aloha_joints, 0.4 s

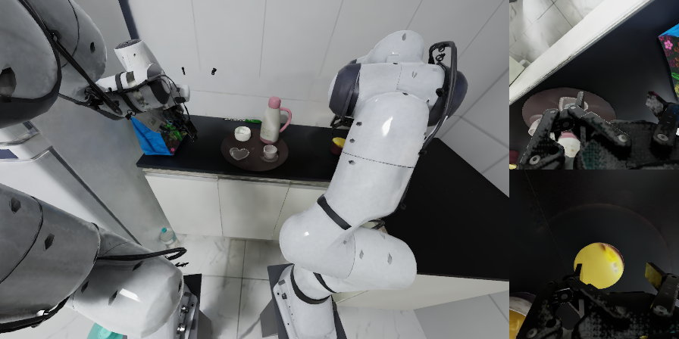R joints -20 30 -14 -88 7 118 -12, 592 -575 115, 0 0 -100, 43 90 0, 88. L joints -27 -10 26 -136 -13 139 51, 532 171 171, 22 -22 -95, 71 71 0, 88. Camera -114 8 611, 69 -14 -71, -13 -99 7
[-0.474, -0.171, 0.454, -2.374, -0.235, 2.428, 0.894, 1.00, -0.341, 0.517, -0.249, -1.543, 0.129, 2.052, -0.215, 1.00]

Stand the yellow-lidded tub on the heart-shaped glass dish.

[-0.474, -0.171, 0.454, -2.374, -0.235, 2.428, 0.894, 1.00, -0.361, 0.542, -0.249, -1.493, 0.133, 2.024, -0.234, 1.00]
